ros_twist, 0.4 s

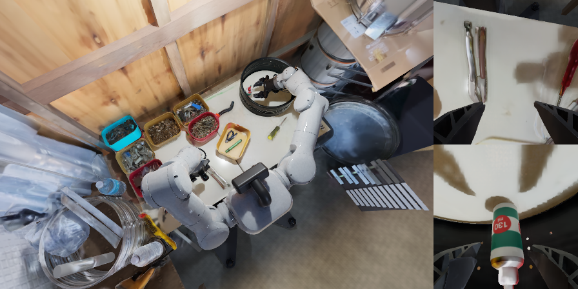R 520 -430 100, 46 52 -72, -76 65 -1, 62. L 235 121 134, -13 -2 -99, -18 98 0, 56. Camera 27 151 1258, 26 -16 -95, -53 -85 0

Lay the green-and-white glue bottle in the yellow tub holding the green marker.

right_twist: {linear: {x: 0.036, y: 0.040, z: -0.054}, angular: {x: 0.01, y: -0.01, z: 0.00}}
right_gripper: {position: 0.062}
left_twist: {linear: {x: 0.000, y: 0.000, z: 0.000}, angular: {x: 0.00, y: 0.00, z: 0.00}}
left_gripper: {position: 0.056}
